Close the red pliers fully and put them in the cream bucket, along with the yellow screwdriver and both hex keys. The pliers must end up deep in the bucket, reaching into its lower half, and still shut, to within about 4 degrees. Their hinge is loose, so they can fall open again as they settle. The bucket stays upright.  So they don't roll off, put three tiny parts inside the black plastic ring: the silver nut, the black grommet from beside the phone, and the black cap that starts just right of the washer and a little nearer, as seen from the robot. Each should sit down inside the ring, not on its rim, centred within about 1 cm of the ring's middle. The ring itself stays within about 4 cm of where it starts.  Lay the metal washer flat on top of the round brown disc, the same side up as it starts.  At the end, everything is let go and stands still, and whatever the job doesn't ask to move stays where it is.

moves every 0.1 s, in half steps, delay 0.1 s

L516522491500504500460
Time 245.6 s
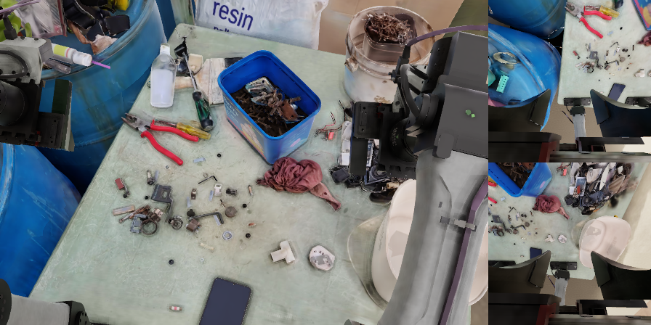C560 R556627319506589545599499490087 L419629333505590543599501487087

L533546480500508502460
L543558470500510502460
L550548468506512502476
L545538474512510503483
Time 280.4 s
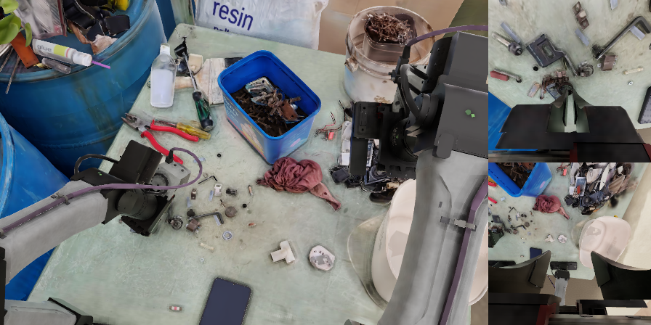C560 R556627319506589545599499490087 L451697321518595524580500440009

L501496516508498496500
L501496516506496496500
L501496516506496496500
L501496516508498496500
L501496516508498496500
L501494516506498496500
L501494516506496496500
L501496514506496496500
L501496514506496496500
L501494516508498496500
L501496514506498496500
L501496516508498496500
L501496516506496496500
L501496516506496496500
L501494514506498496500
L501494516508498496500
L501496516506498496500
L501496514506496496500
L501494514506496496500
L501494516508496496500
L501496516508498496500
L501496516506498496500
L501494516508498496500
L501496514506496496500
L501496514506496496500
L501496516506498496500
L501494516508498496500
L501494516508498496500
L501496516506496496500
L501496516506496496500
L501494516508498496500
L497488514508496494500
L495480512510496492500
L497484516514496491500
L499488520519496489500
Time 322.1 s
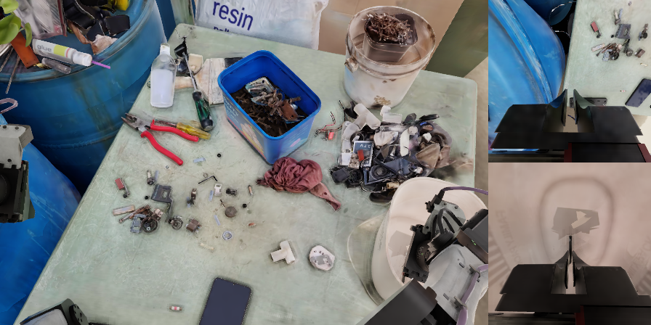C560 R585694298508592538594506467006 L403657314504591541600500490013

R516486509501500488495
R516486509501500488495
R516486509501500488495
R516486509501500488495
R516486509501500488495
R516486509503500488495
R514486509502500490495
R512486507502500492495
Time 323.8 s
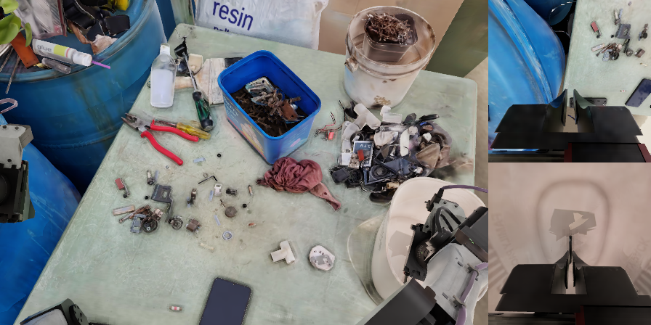C560 R586694298511592537594502467006 L403657314504591541600500490013

R506488504
R506488504
R506488506504498496514
R506488506504498496512
R506488504504500496509
R506488506
R506488506
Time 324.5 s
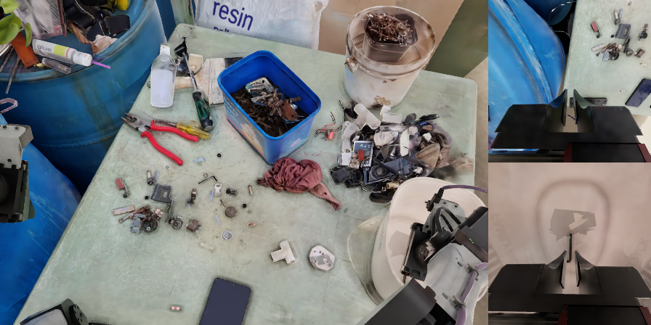C560 R586694298511592537594502467017 L403657314504591541600500490013

R506486504
R506488504
R506488504
R506488504
R506488504
R504488504
R504488504
R504488504
R504492504
R504492504
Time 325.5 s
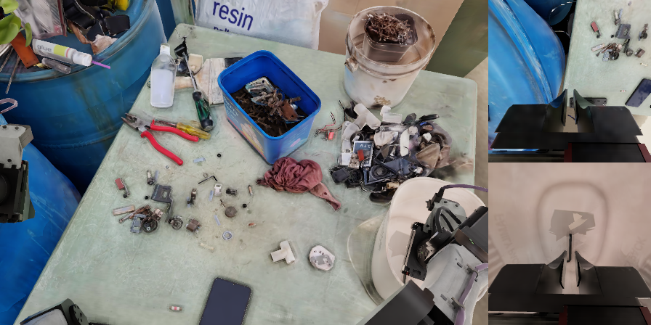C560 R586693298512592538594501467017 L403657314504591541600500490013

R504492504
R504492504
R504492504
R504492504
R504492504
R504492504
R504494504
R502496504
R502496502
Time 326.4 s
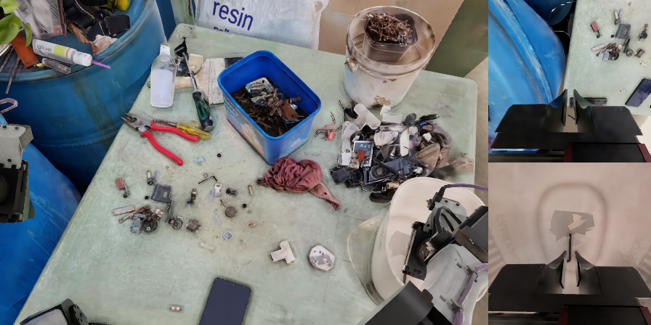C560 R587692299513591538595501467017 L403657314504591541600500490013

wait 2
R500452500
R498404500
R494368496
R481366485494498508500
R465384474487488517518
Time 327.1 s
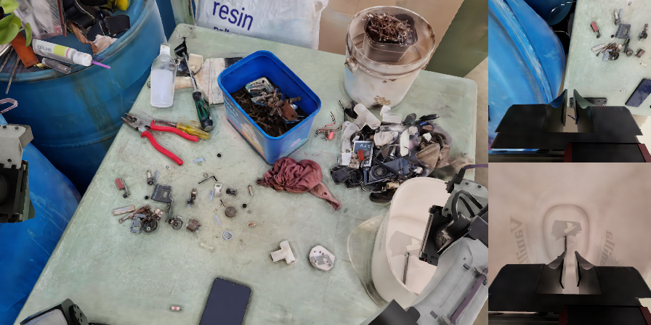C560 R592671303521587545594495467017 L403657314504591541600500490013

R455396470483476521518
R429410479481462523511
R404424489477452523500
R382472492473458525500
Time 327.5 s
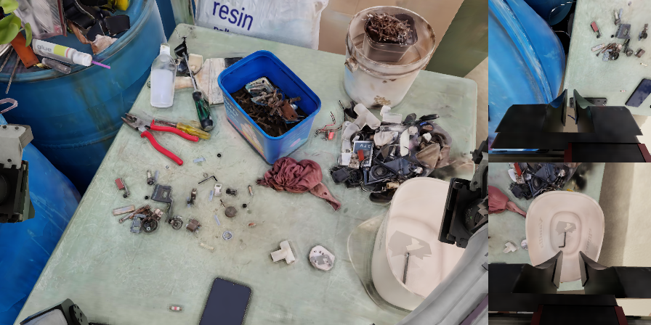C560 R588648303517587547597493478035 L403657314504591541600500490013

R372508494473466523500
R385530487473478521500
R396526489477484513500
R404524493482486507500
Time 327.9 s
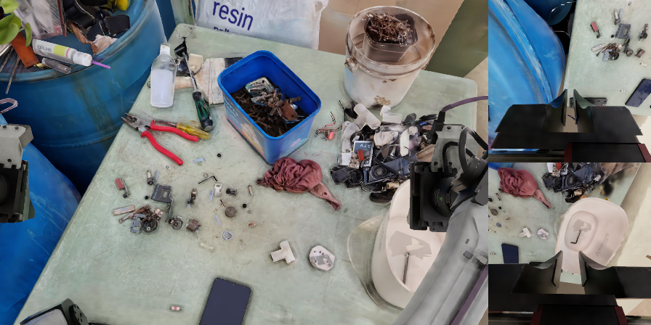C560 R571646307504590544600497498035 L403657314504591541600500490013

R408526502486486505500
R412532500486486503500
R416536500486488503500
R418538504486486501500
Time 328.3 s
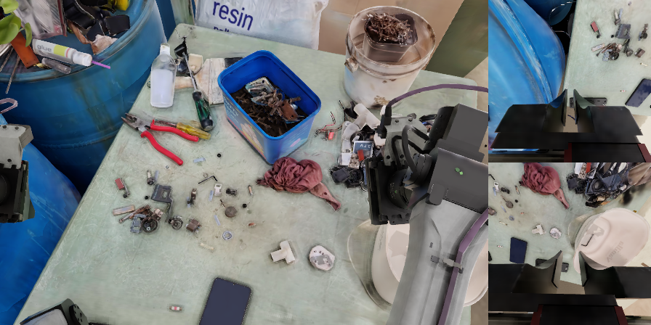C560 R555647310497591541599499511035 L403657314504591541600500490013

R448532504490494500500
R452536506492494498500
R446542507494492498500
R429548511494486498500
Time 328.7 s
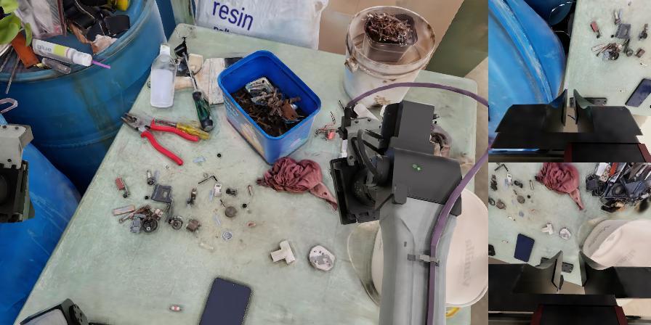C560 R544651311493592538598499519035 L403657314504591541600500490013

R449538510494492498500
R455542510496494498500
R451550512496492496500
R437564511492486496500
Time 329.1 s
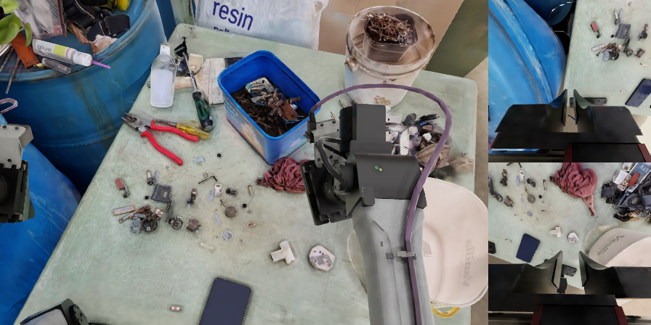C560 R534655313489592537596500528035 L403657314504591541600500490013

R453552510494490496500
R457554512494492496500
R451564514494490496500
R435576511490484494500
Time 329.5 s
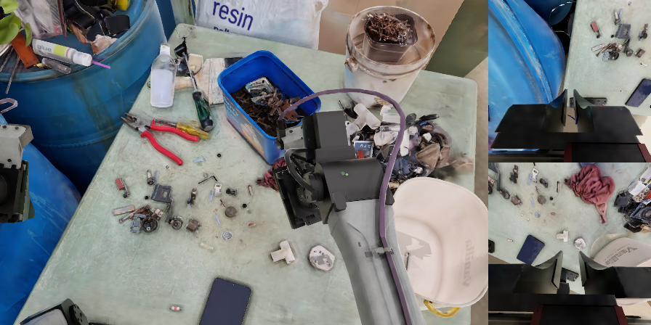C560 R524660314485592537593500537035 L403657314504591541600500490013

R455564510490490494500
R455562512492492494500
R451564514494490494500
R435576511494484494500
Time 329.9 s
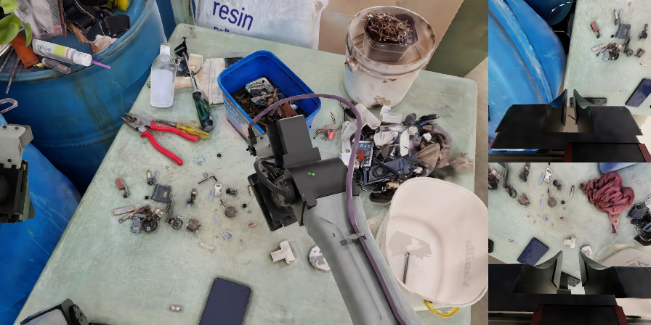C560 R515666315483592534589500545035 L403657314504591541600500490013

R456566506492490494500
R458564508494490494500
R451566510496488494500
R436578509494484492500
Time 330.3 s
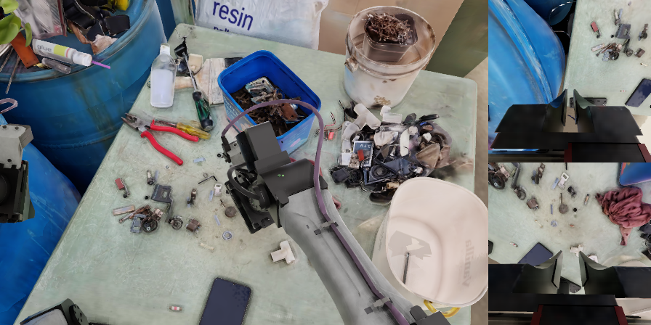C560 R505672316480592532585500553035 L403657314504591541600500490013

R456570504492488492500
R460568506494490492500
R466566506496488492500
R460572502494486492500
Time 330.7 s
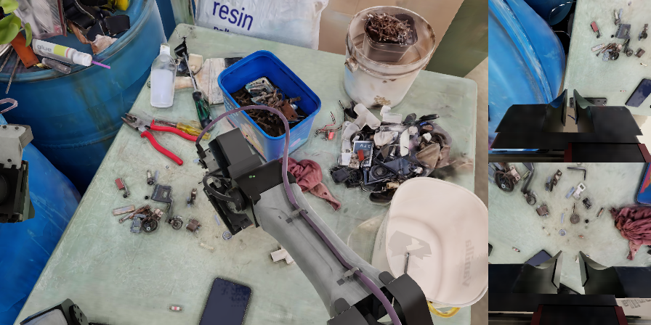C560 R496678318477593530580500560035 L403657314504591541600500490013

R466570498494486492500
R484556497494492492500
R492554496494492492500
R496554494494490492500
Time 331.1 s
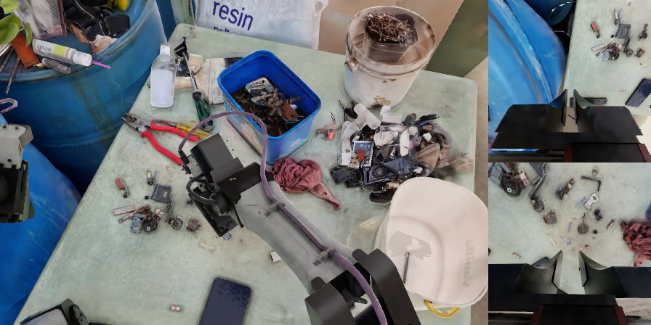C560 R491683319476593529577500564035 L403657314504591541600500490013

R494558490492488492500
R497558486492488490500
R497556486492488490500
R499556486492488492500
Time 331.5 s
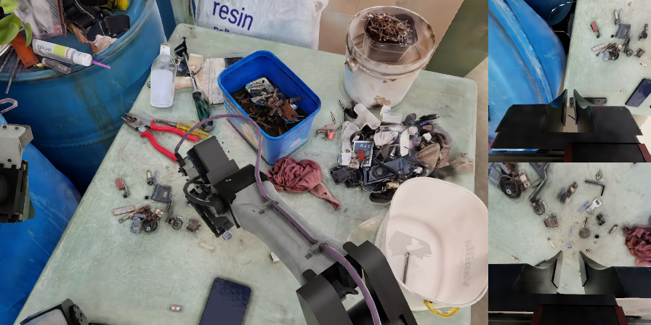C560 R489686319475593528575500566035 L403657314504591541600500490013

R501554486492488492500
R507548486490492492500
R509542484490496492500
R509538482490496492500
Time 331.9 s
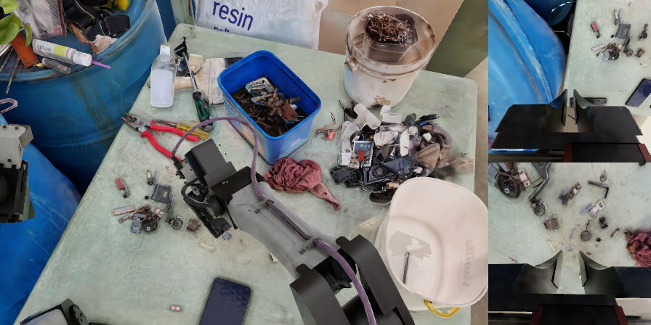C560 R489688320475593528574499567035 L403657314504591541600500490013

R509538482490496494500
R509538482490496494500
R509538482490496494500
R509538482490496492500
R509538482488496491500
R509534484490496494500
R507526486492496494500
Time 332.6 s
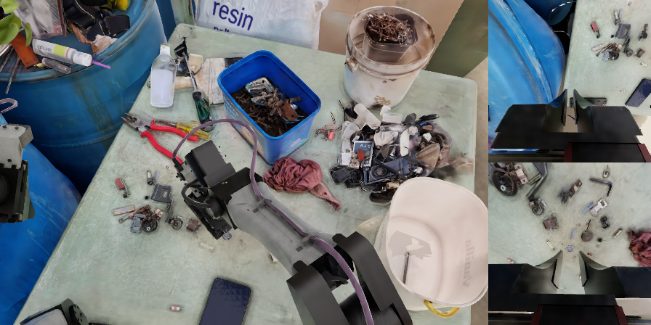C560 R489690319476593527574499567035 L403657314504591541600500490013

R507524486492496496500
R507524486492496496500
R507524486492496496500
R507524488494496496500
R507524486492496494500
R504520490494498496500
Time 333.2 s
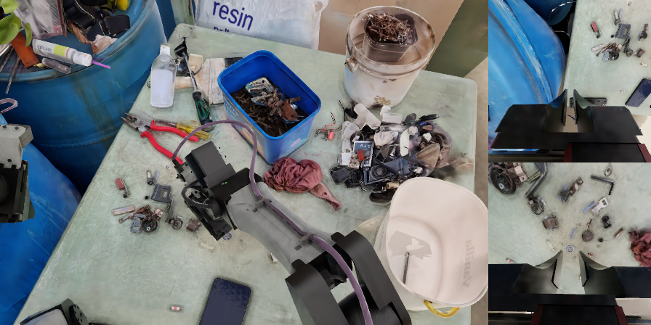C560 R489690319477594526574500568035 L403657314504591541600500490013

R504516492494498496500
R502514492
R502514492
R502514492
R502514492
R502514492
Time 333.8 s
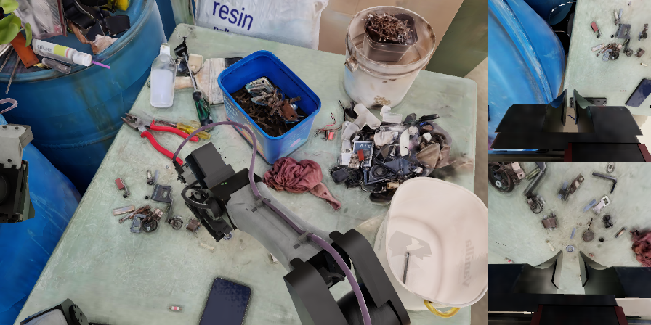C560 R489691319477594525574500568035 L403657314504591541600500490013

R502510492
R502506494
R502504494
R502504494
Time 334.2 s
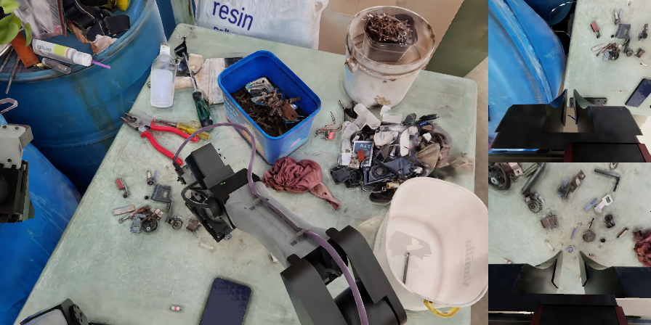C560 R490692318478594524573500568035 L403657314504591541600500490013

R502504494
R502504494
R502504494
R502502494
R502502494
R502502496
R502502496
R502502496
R500512496500500500500
R500520498
R498524500502500502500
R494520508506500504500
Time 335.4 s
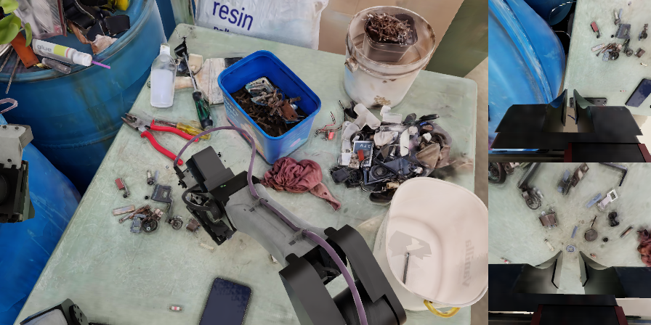C560 R491695317479595522573500568035 L403657314504591541600500490013

R491512512506500504500
R491510512506500504500
R494510508504500502500
R498512504
